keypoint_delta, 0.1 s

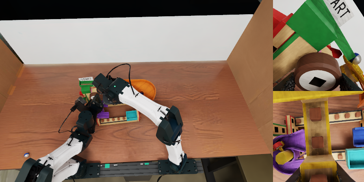R -121 741 455, -13 90 42, 99 9 12, 31. L -224 756 466, -2 9 100, 68 -73 8, 51. Camera 964, 0 83 56, 100 0 0

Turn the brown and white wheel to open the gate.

R500500500531503504469498496 L503497500501527501483485498
